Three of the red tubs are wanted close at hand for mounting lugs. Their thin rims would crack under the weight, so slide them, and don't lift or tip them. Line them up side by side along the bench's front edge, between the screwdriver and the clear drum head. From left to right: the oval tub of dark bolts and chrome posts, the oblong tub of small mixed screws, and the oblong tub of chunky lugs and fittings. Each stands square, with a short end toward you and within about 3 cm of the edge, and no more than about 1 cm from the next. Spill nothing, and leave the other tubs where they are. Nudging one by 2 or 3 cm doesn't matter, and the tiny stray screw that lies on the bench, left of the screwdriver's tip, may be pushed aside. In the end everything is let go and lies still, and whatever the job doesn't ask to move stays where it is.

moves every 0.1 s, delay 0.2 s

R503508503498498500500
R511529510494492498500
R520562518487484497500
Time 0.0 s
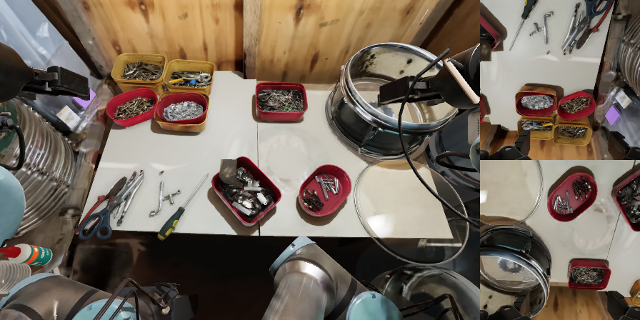C563 R577591323498588547400499496087 L425588322500587548400500499087

R527600524479474495500
R528635525473464495500
R521615519477470496500
R514631512474464497500
R506640503473461498500
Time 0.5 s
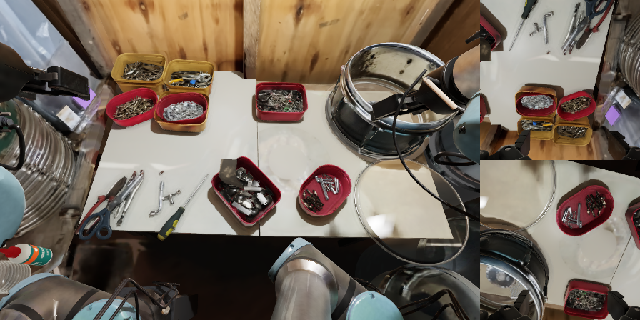C563 R583612328493595532403501477087 L425588322500587548400500499087

R503612499479469499500
R497615492478467500500
R494604486480469501500
R493587485483473501500
R494562488488481501500
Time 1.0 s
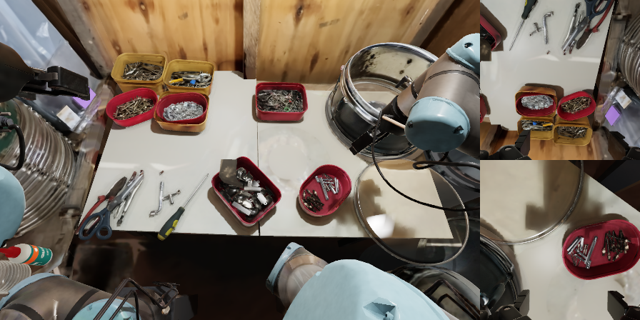C563 R586649330489599504417493445087 L425588322500587548400500499087

R496538491492488501500
R497521495496494500500
R498510497498497500500
R499505498
R499503499
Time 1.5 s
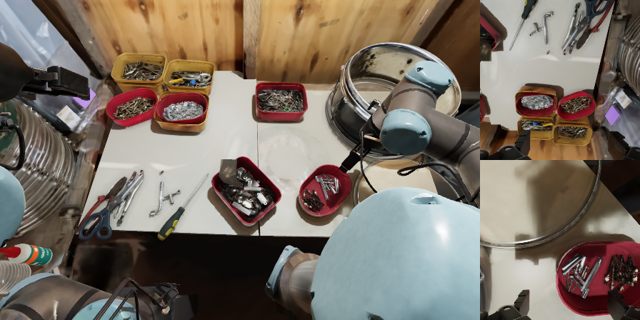C563 R584666327489599490428485432087 L425588322500587548400500499087

hold
hold
hold
hold
hold
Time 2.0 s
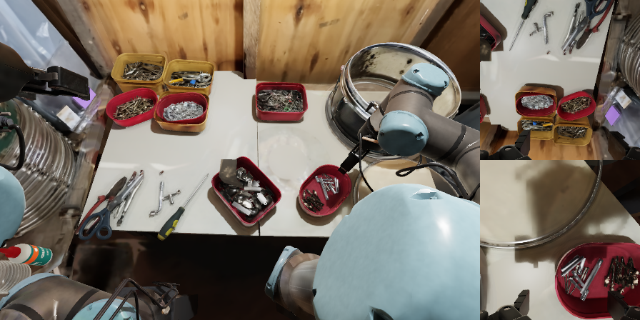C563 R584668327489599489429484431087 L425588322500587548400500499087

R501504501500500500460
R502509502500500500460
R503514503500500500460
R503517503
R503514502500500500460
R502514501500500500474
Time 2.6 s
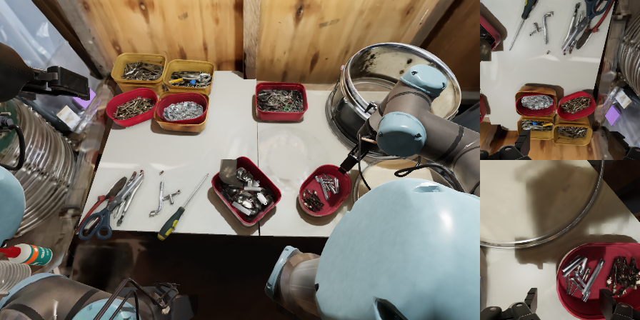C563 R584669327489599489429484431064 L425588322500587548400500499087

R502513501500500500483
R502512501500500500483
R502512501
R502512501
R501512500
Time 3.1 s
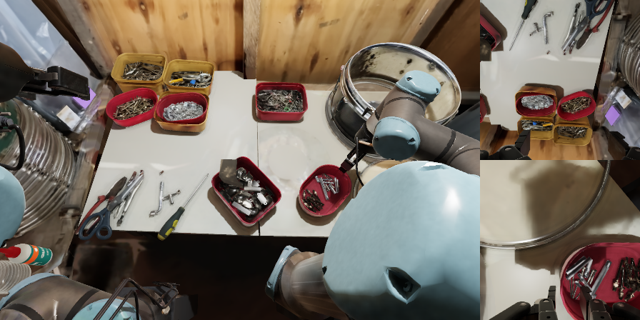C563 R585674328489599489429484431030 L425588322500587548400500499087

R501510500
R501509500
R501509499
R500508499
R500508499
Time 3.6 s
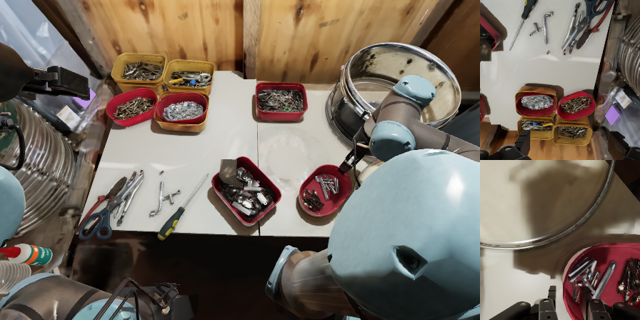C563 R585677328489599489429484431030 L425588322500587548400500499087

R500507499
R500507499
R500506499
R500505499
R500505499
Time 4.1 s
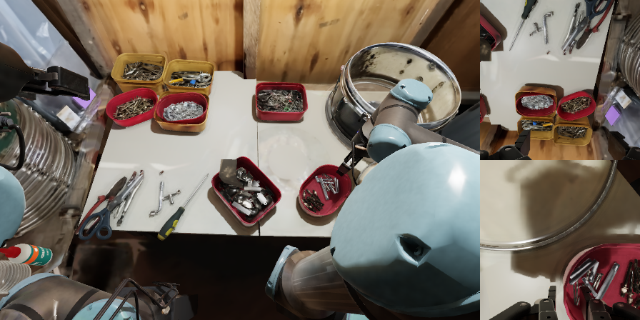C563 R585679328489599489429484431030 L425588322500587548400500499087

R500504500
R500504500
R500504500
R500504500
R500504499500500500487
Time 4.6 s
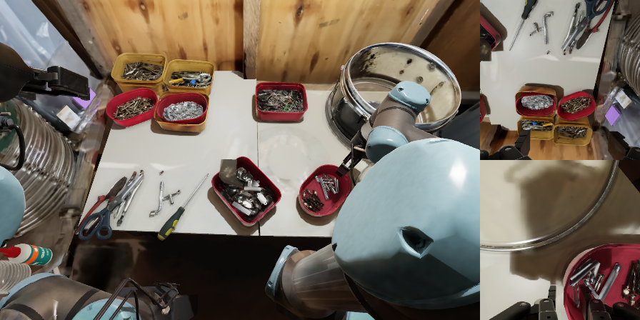C563 R585681327489599489429484431030 L425588322500587548400500499087

R500504499500500500487
R500504499500500500487
R500504499
R500503500
R500503500500500500483
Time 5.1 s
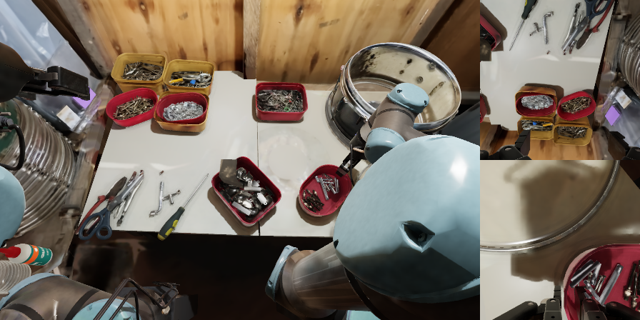C563 R585682327489599489429484431018 L425588322500587548400500499087

R500503500500500500483
R500502500500500500483
hold
R500501500500500500492
R500500500500500500492
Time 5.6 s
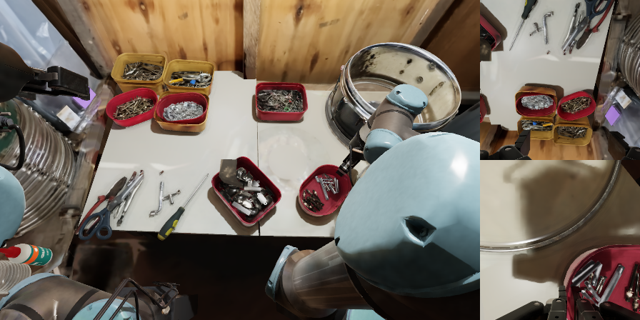C563 R585683327489599489429484431008 L425588322500587548400500499087

R498500502500501500492
R496501504
R493501509500503500492
R490500514500504500492
R488500517500505500492
R486500519500506501492
R486500520500506501492
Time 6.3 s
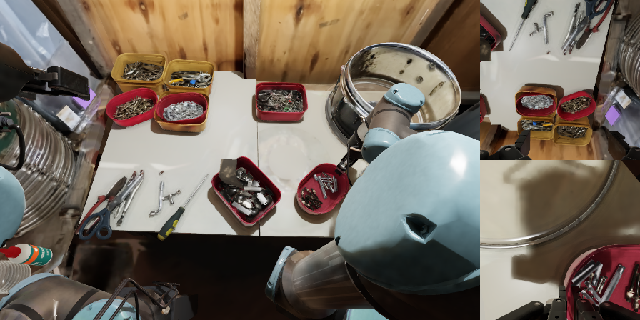C563 R583683329489599489428485433008 L425588322500587548400500499087

R485500520500506501492
R485500520500506500492
R485500520500506500492
R485500520500506500492
R485500520500506500492
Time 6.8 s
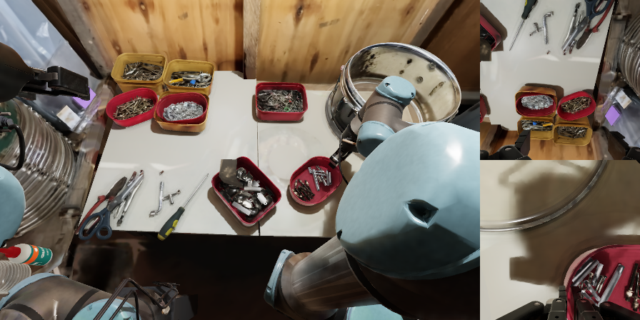C563 R579683335488599490424484437008 L425588322500587548400500499087

R485500520500506500492
R485500521500506500492
R485500521500506500492
R485500521500506501492
R485500520500506501492
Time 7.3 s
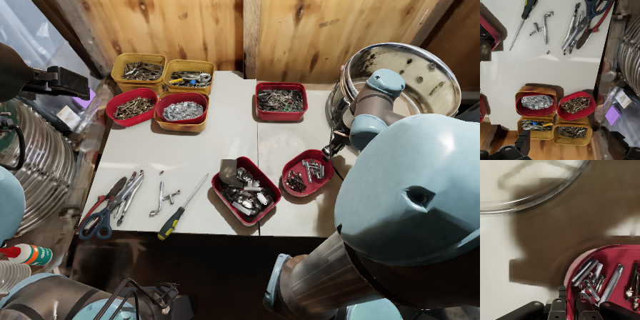C563 R575683340488599491420485442008 L425588322500587548400500499087

R485500520500506501492
R485500520500506500492
R485500520500506500492
R485500520500506500492
R485500520500506500492
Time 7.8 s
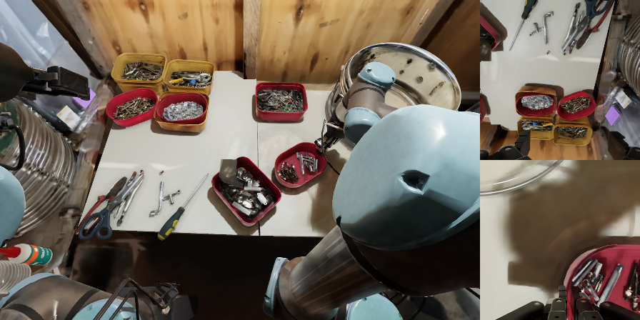C563 R571683346487599491417484447008 L425588322500587548400500499087

R485500520500506500492
R485500521500506500492
R485500521500506500492
R486500520500506500492
R489500516500505501492
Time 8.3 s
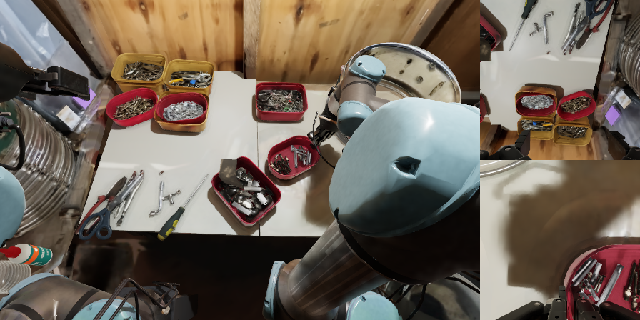C563 R566683352487599492413485452008 L425588322500587548400500499087

R489500515500505501492
R490500514500505501492
R490500513500504500492
R490500512500504500492
R491500512500503500492
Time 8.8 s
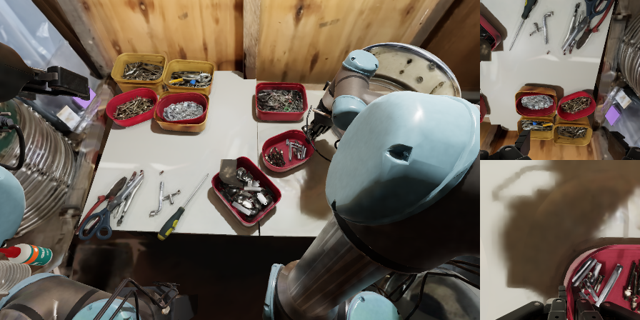C563 R563683357486599493411484457008 L425588322500587548400500499087

R491500512500503500492
R493500510
R493500510500503500492
R494500509
R494500508500503500492
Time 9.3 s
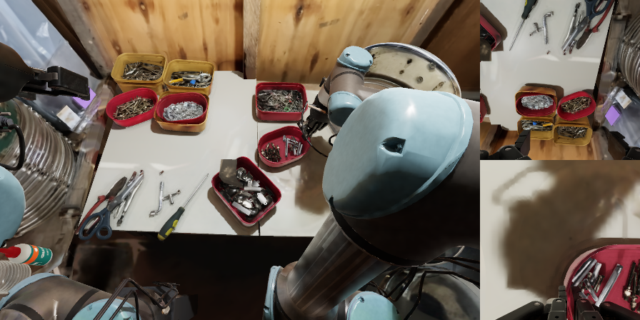C563 R560683361486599493410485460008 L425588322500587548400500499087

R494500508
R494500507
R495500507500502501492
R495500506
R496500506
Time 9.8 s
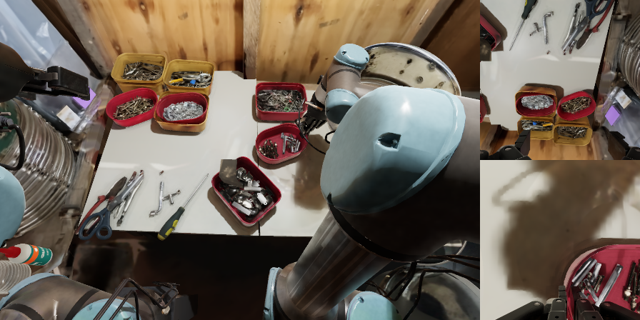C563 R559683363486599494409485463008 L425588322500587548400500499087

R496500505500502500492
R497500505
R497500504
R497500504
R497500504
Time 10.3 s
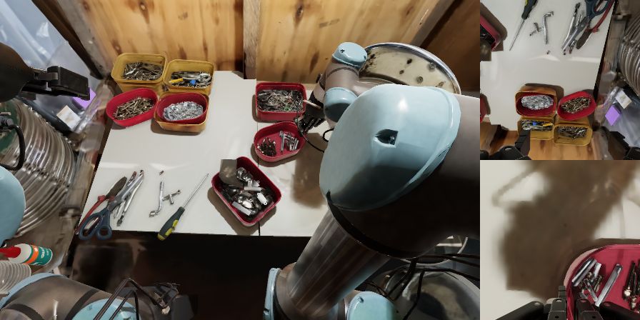C563 R557683364486599494408484464008 L425588322500587548400500499087

R497500504500501500492
R498500504
R498500504
R498500504
R498500503
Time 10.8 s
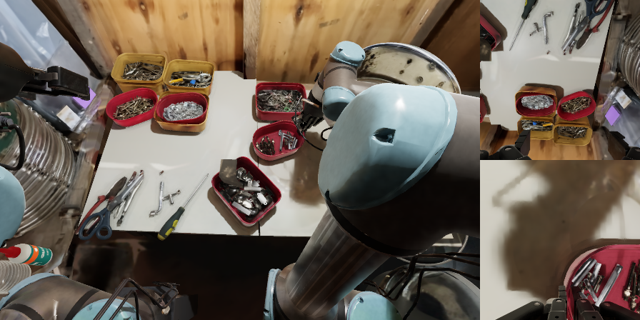C563 R557683365486599494408485465008 L425588322500587548400500499087

R498500503500501500492
R498500503
R498500503
R498500502
R499500502
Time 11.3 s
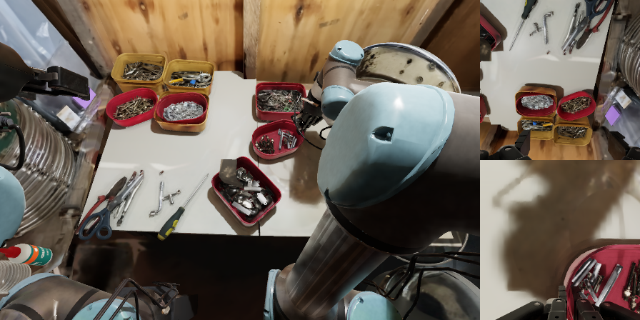C563 R556683366486599494407485466008 L425588322500587548400500499087

hold
hold
hold
R500500501500501501522
R500500501500501501522
R500500501500501501522
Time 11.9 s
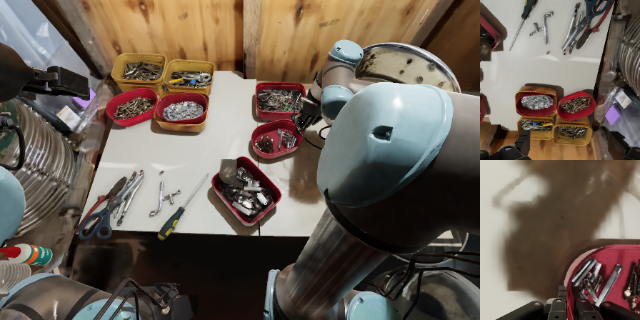C563 R556683366486599494407485466008 L425588322500587548400500499087

R500500501500500500522
R501500501500500500510
hold
hold
hold
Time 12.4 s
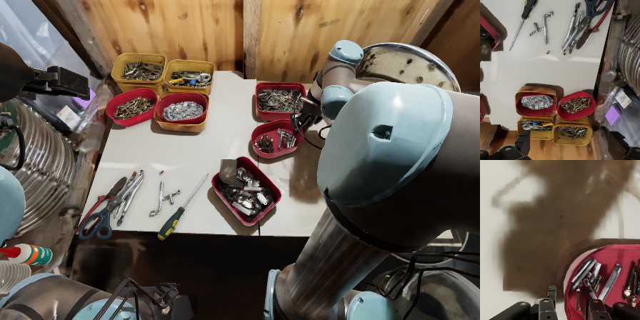C563 R556683367485599494407484466030 L425588322500587548400500499087

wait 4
R499485499
R499470499
R496458495
R492450490
R488448486
R485447482
R488459486
R491472490
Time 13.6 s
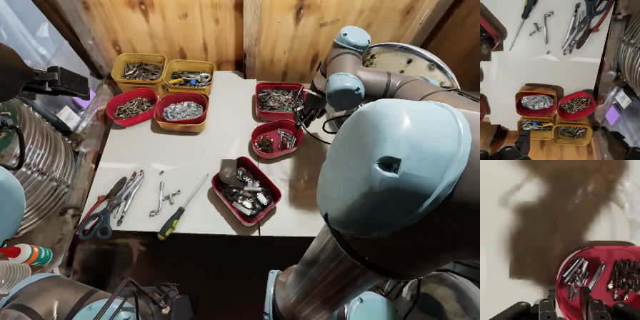C563 R555671365485599494407484466030 L425588322500588548400500499087

R494484494
R496491497
R497495499
R498497499
R499498500
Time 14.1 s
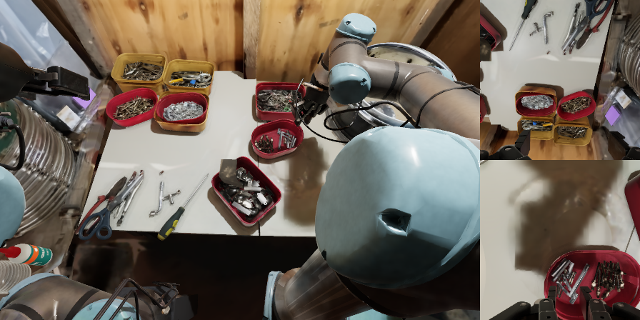C563 R553663362485599494407484466030 L425588322500588548400500499087

hold
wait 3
R488501490500497499500
R461503463501490497500
R430507426503480495500
R409512391504472493500
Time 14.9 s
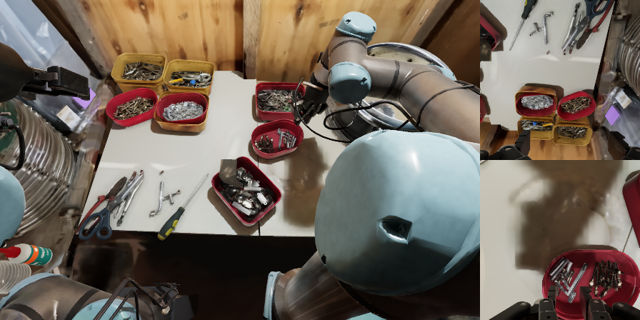C563 R551663361485599494407484466030 L425588322500588548400500499087

R424511405503475494500
R430514398503474494500
R448514413503479495500
R465511436502485497500
R479508458501490498500
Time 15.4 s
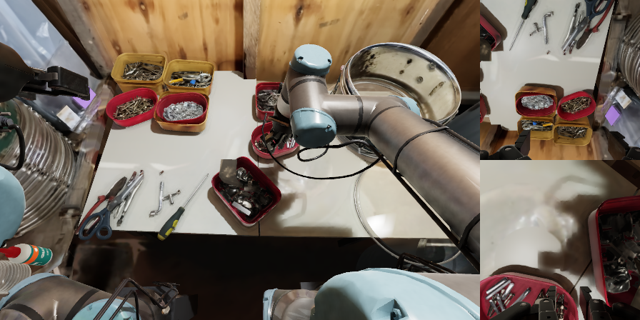C563 R529665336492600495417491444030 L425588322500588548400500499087

R490505477501495499500
R495503488
R498502494
R500502497
R500501498
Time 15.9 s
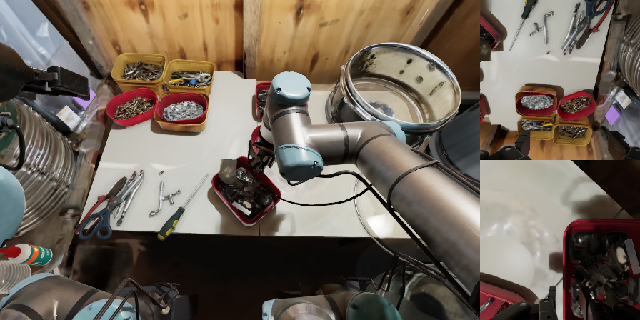C563 R521667323495600496423494436030 L425588322500588548400500499087

hold
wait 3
R501505501
R502510501
R502510501499499500500
R502513501
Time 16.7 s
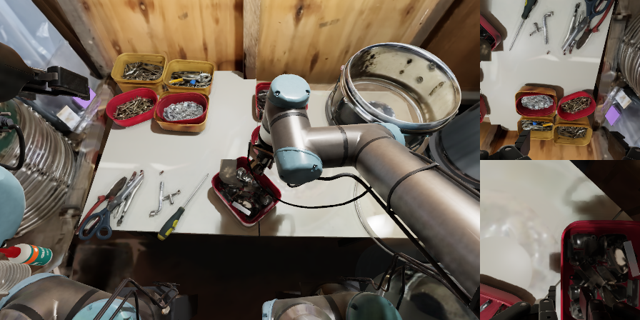C563 R521667323495600496424494436030 L425588322500588548400500499087

R502514501
R501513501
R501513501
R501513501
R501512500
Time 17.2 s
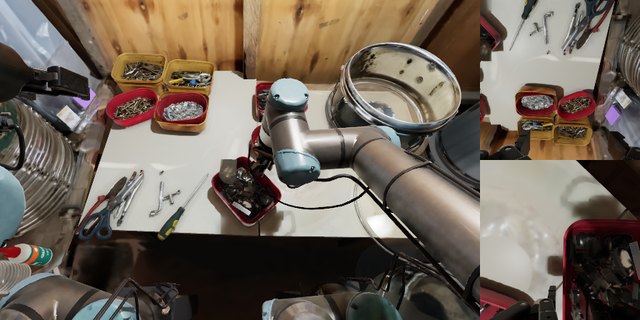C563 R522671323495600496424493435030 L425588322500588548400500499087

R501511500
R500510500
R500510500
R500509500
R500509500
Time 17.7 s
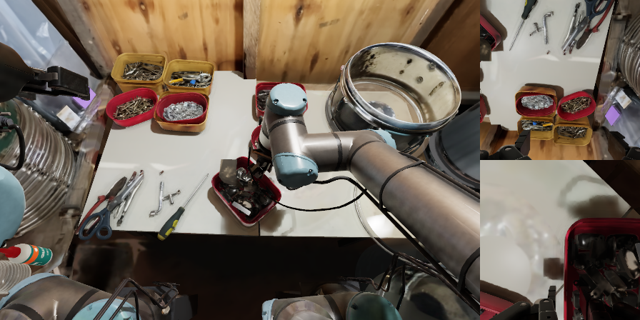C563 R522674323495600495424493435030 L425588322500588548400500499087

R500508500
R500507500
R500506500
R500506499500500500491
R500505499500500500491
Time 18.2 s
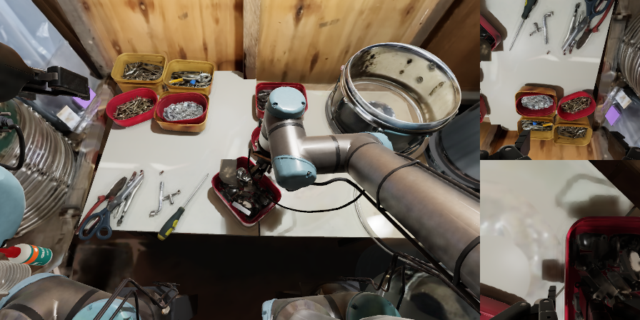C563 R522677323495600496424493435030 L425588322500588548400500499087

R500505499500500500491
R500505500
R500505500
R500505500
R500505500500500500490
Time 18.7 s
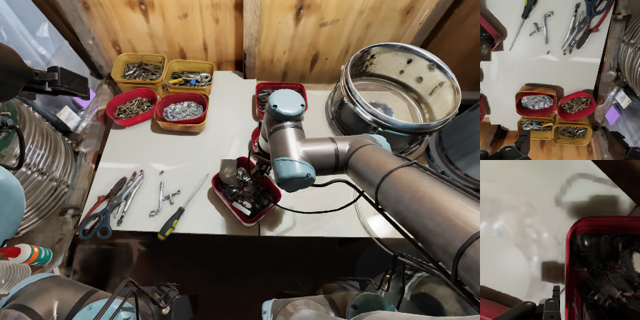C563 R522678323495600496424494435021 L425588322500588548400500499087

R500505500500500500490
R500505499500500500490
R499505499
R499504499
R499503500500500500489
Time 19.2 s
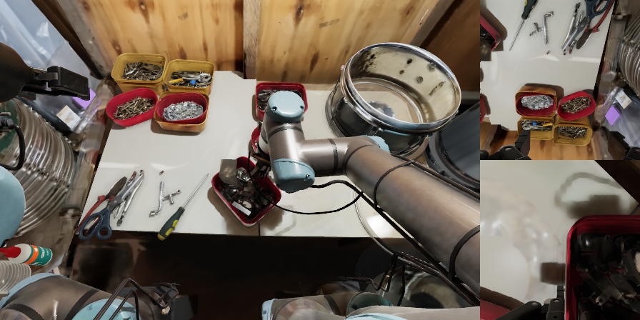C563 R522680323495600496424494435011 L425588322500588548400500499087

R500503500500500500489
R500502500500500500489
hold
hold
hold
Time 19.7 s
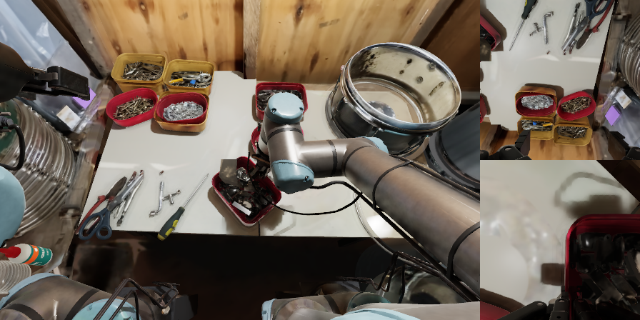C563 R522680323495600496424494435004 L425588322500588548400500499087

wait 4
R503501499
R506501498499501500497
R511501497499503500497
R516500495499504500497
R520501493499505500497
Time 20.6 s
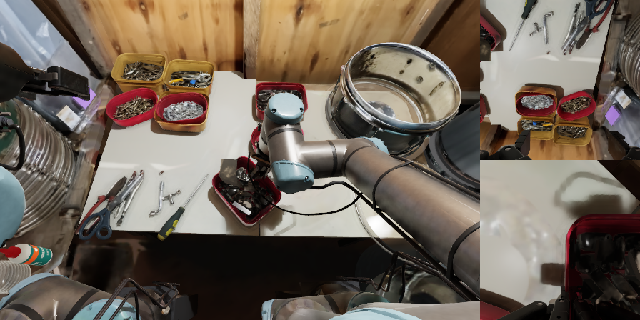C563 R522680323495600496424494435004 L425588322500587548400500499087

R522501493500505500497
R523501492500506500497
R524501492500506500497
R524500492500506500497
R524500492500506500497
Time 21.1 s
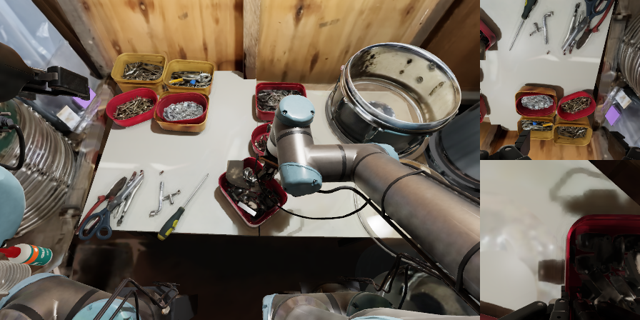C563 R528680321495600496421494439003 L425588322500587548400500499087

R524500492499506500497
R524501493499506500497
R524501493499506500497
R524501493500506500497
R524501493500506500497
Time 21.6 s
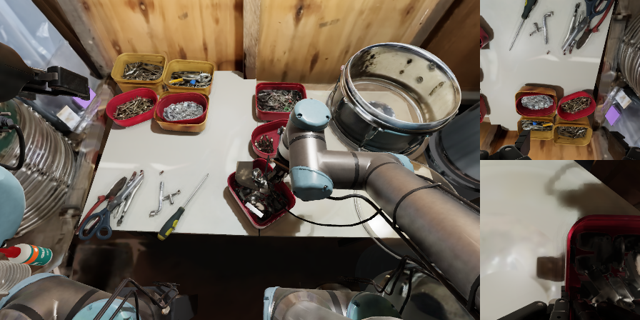C563 R535680319495600496417493444003 L425588322500587548400500499087

R524500492500506500497
R524500492500506500497
R524500492500506500497
R524501492499507500497
R524501493499507500497
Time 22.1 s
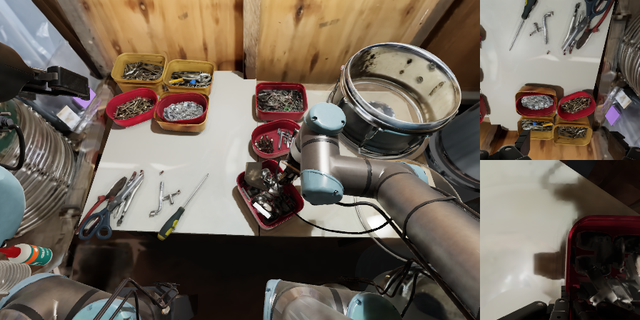C563 R542680317494600497414494450003 L425588322500587548400500499087

R524501493499507500497
R524500492500507500497
R524500492500507500497
R524500492500508500497
R524500492500508500497
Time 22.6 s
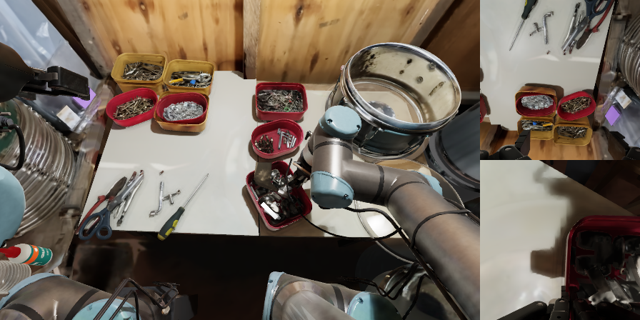C563 R549680315494600497410493457003 L425588322500587548400500499087

R524500492500508500497
R523501492500508500497
R523501493500508500497
R523501493499508500497
R523500493499508500497
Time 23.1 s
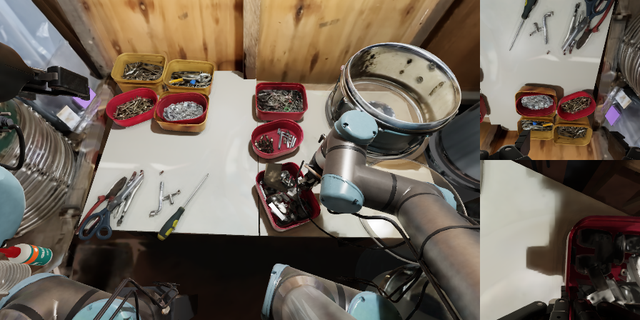C563 R556680313494600498407494463004 L425588322500587548400500499087

R524500492499508500497
R524500492500508500497
R524500492500508500497
R524500492500508500497
R523500493500508500497
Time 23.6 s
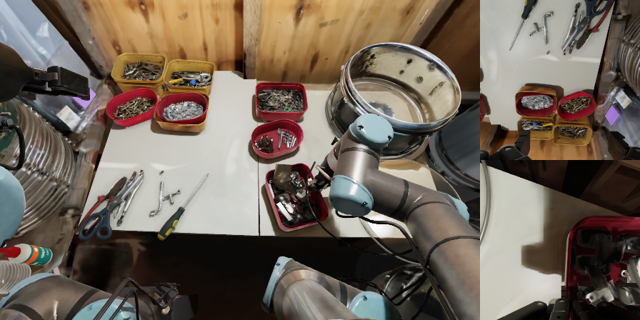C563 R563680311494600498404493471003 L425588322500587548400500499087

R523500493500508500497
R518500494500506500497
R517501494500506500497
R517501494500505500497
R514500495500505500497
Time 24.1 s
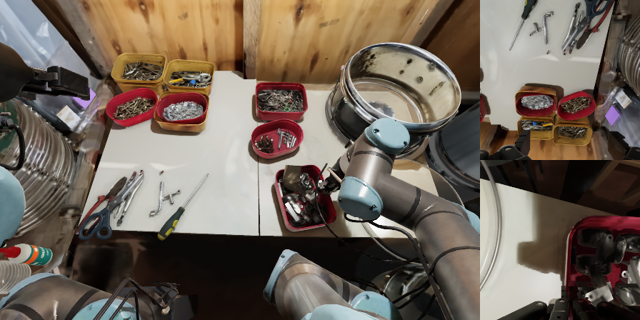C563 R569680309494600499402494479003 L425588322500587548400500499087

R515500495500505500497
R514500495499505500497
R514500495499505500497
R511500496499504500497
R511500497500503500497
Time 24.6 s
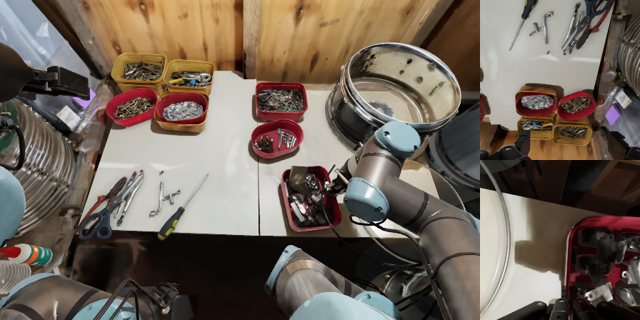C563 R574680308494600499401494484003 L425588322500587548400500499087

R511500497500503500497
R510500497500503500497
R510500497500503500497
R509500497500503500497
R508500497
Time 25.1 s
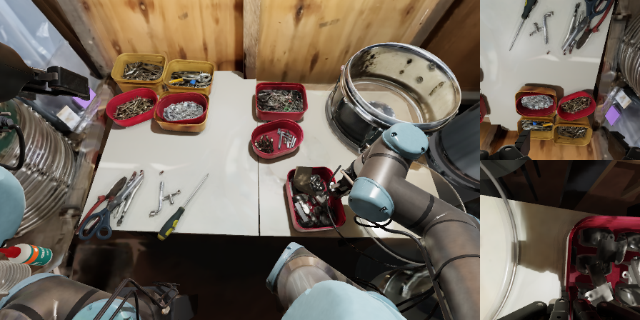C563 R577680307494600499401494488003 L425588322500587548400500499087

R508500497500503500497
R507500497
R506500498
R506500498500502500497
R505500498
